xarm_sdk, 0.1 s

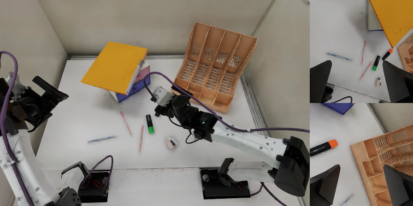R 306 -84 213, 87 31 -38, 49 -58 65, 78. L 216 352 318, 74 4 -67, 49 -71 50, 93. Camera -109 11 856, 52 -2 -86, -2 -100 1
right.set_servo_cartesian([306.3, -84.5, 212.5, 120.0, -41.0, 88.8])
right.set_gripper_position(718)
left.set_servo_cartesian([215.7, 352.1, 318.2, 143.4, -33.2, 56.8])
left.set_gripper_position(850)

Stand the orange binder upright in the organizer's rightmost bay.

right.set_servo_cartesian([308.7, -4.8, 231.6, 97.9, -29.4, 106.6])
right.set_gripper_position(640)
left.set_servo_cartesian([212.4, 349.9, 326.7, 142.8, -33.8, 56.5])
